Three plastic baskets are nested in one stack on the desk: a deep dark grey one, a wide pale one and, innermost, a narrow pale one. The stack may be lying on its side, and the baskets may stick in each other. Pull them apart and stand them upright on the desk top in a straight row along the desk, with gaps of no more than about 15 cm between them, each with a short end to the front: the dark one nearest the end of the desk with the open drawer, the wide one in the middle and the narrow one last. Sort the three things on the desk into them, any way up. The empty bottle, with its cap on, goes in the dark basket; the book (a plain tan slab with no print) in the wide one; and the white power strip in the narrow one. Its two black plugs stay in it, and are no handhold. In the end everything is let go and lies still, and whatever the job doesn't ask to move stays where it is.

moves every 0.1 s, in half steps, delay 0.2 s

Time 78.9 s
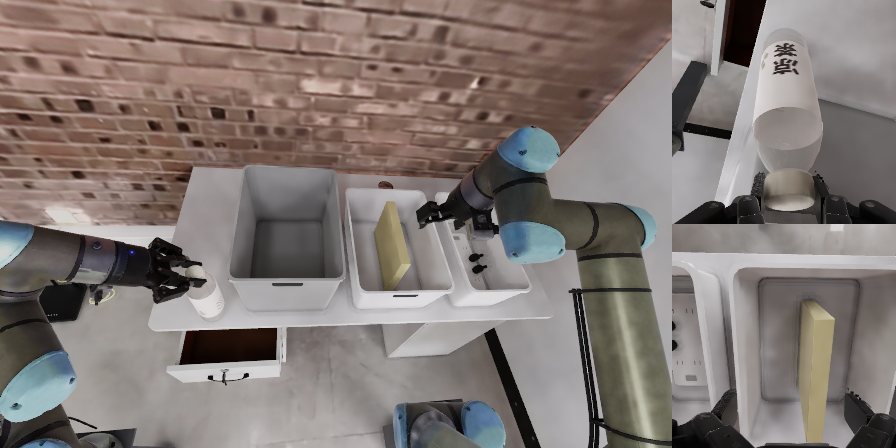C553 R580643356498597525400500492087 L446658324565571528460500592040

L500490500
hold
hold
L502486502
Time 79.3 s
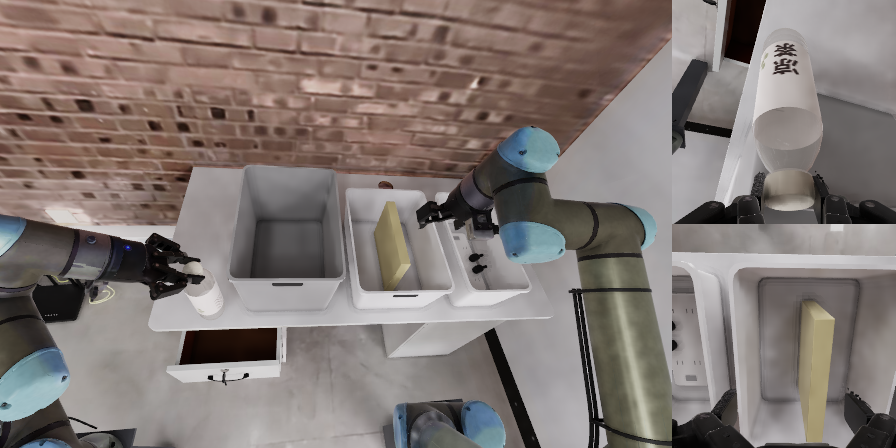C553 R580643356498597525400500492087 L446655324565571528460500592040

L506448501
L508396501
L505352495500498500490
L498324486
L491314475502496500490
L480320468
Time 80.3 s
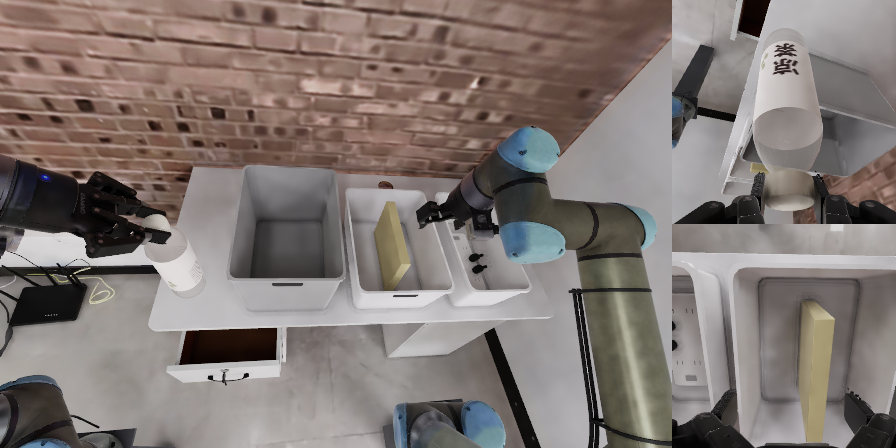C553 R580643356498597525400500492087 L443605318564571530458499591040

L498492498
hold
hold
hold
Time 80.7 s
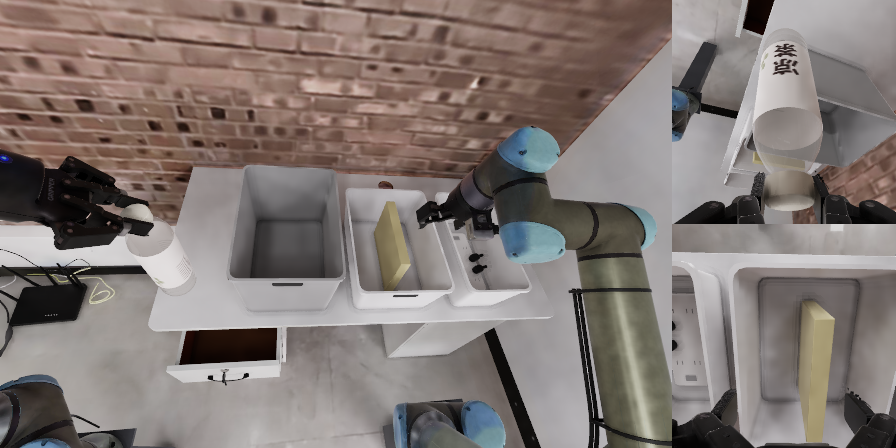C553 R580643356498597525400500492087 L441598316564570531457499590040

L515494524500494500490
L554488590500476500490
L607482670500452498490
L641486716499438494490
L641494704501440492490
L603502644501458492490
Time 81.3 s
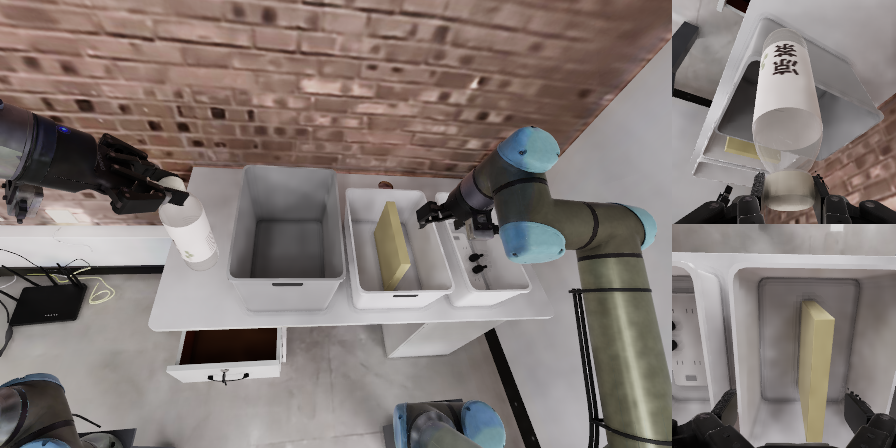C553 R580643356498597525400500492087 L453596335558570542442500581040

L551504568501480496490
L512502519500494498490
hold
hold
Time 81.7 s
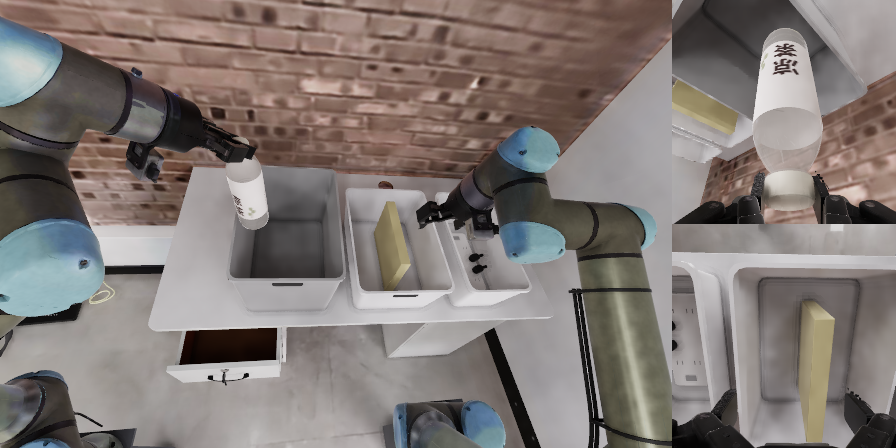C553 R580643356498597525400500492087 L469596358549567555424502565040

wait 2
L508512499
L526548501
L548600500498500502490
L562646494499500504490
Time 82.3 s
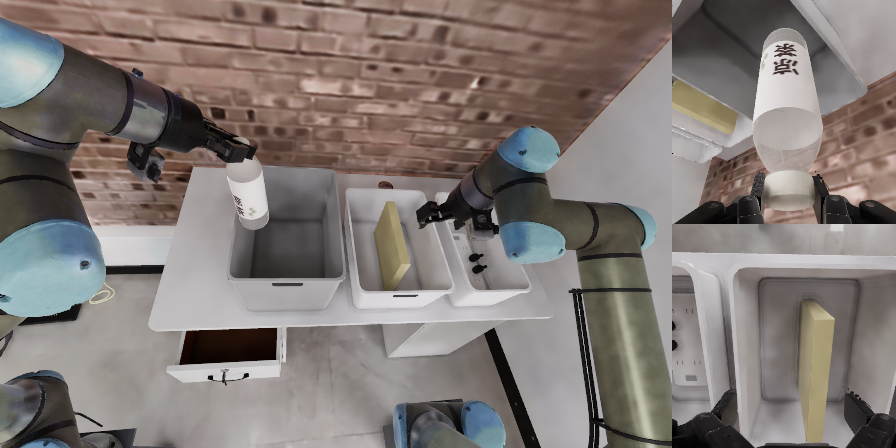C553 R580643356498597525400500492087 L469596358549567555424502565040

L566678483499500504490
L561698472499500504490
L546698466499500504490
L529680462
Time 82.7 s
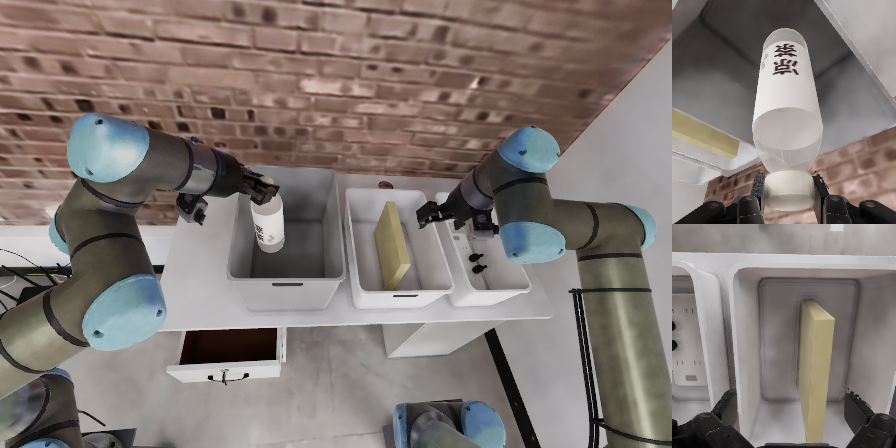C553 R580643356498597525400500492087 L481624357548569555424501565040

L515644464499500504490
L507594473
L500542488
L499510496
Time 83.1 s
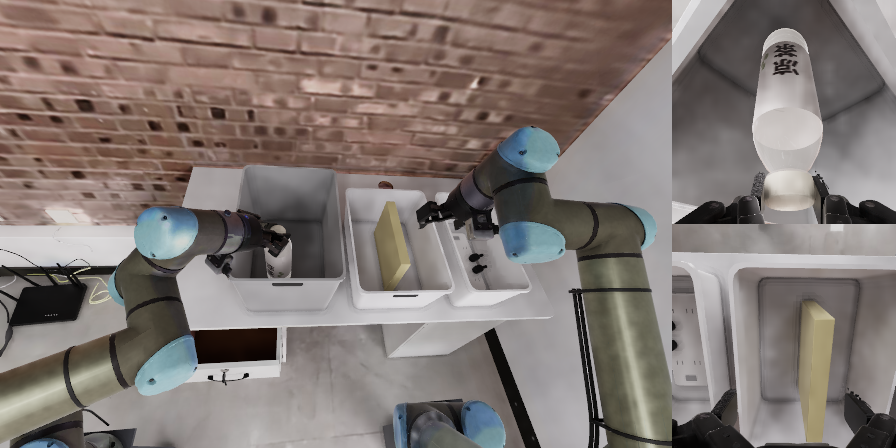C553 R580643356498597525400500492087 L486654350546571554424500565040

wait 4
L498504500
L498510500
L500512500
L500512500
